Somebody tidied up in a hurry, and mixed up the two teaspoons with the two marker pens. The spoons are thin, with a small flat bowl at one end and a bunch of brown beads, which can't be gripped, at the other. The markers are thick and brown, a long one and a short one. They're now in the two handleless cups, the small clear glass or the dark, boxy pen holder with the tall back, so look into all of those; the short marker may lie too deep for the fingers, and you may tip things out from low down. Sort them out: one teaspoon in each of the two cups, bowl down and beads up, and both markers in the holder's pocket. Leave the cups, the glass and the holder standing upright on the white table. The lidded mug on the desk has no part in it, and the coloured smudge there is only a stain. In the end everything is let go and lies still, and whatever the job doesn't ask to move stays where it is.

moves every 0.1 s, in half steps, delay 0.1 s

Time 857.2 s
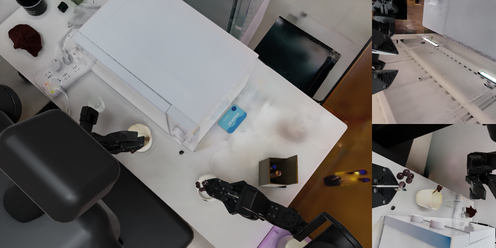C575 R514735274425554539545499589004e552633217 L473704299589455505455412518027e341692307

R497532500496498498497
R497532500
R497530500
R497532497497500500497
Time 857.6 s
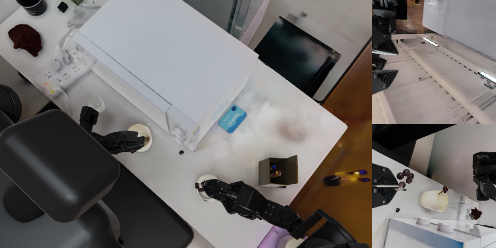C575 R514741274425555537544500590004e552637219 L473704299589455505455412518027e341692307

R496528498
R497528500
R500530500
R500532500
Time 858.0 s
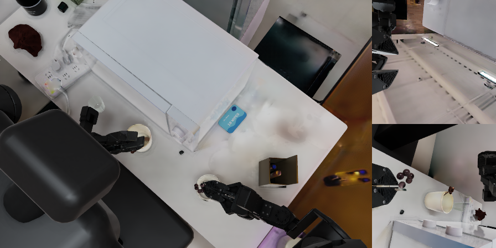C575 R514746273425555537544501590004e553641220 L473704299589455505455412518027e341692307

R497532500
R497530500
R497530500
R497530500
